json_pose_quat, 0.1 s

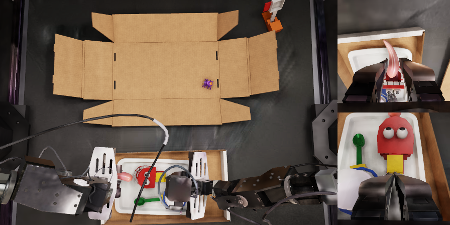R -102 5 26, 4 71 -71, 100 -5 1, 0. L -92 132 51, 2 -11 -99, 100 -6 3, 18. Camera -10 5 717, 12 0 -99, 0 -100 0
{"right": {"position": [-0.102, 0.005, 0.026], "rotation": [0.262, -0.667, -0.639, -0.279], "gripper": 0.000}, "left": {"position": [-0.092, 0.132, 0.051], "rotation": [0.049, 0.728, 0.683, -0.029], "gripper": 0.018}}

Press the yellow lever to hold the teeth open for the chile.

{"left": {"position": [-0.091, 0.132, 0.050], "rotation": [0.048, 0.727, 0.684, -0.027], "gripper": 0.000}}
